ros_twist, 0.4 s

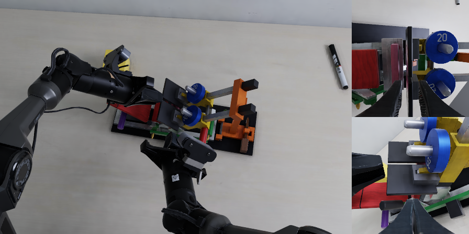R 304 27 138, 87 21 -45, -13 -78 -61, 0. L 398 79 149, 14 -76 -63, -5 -64 77, 19. Camera -1 -14 951, 40 4 -91, 10 -99 0

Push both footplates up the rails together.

right_twist: {linear: {x: 0.007, y: 0.022, z: -0.002}, angular: {x: 0.04, y: 0.02, z: -0.01}}
right_gripper: {position: 0.000}
left_twist: {linear: {x: 0.000, y: 0.000, z: 0.000}, angular: {x: 0.00, y: 0.00, z: 0.00}}
left_gripper: {position: 0.019}
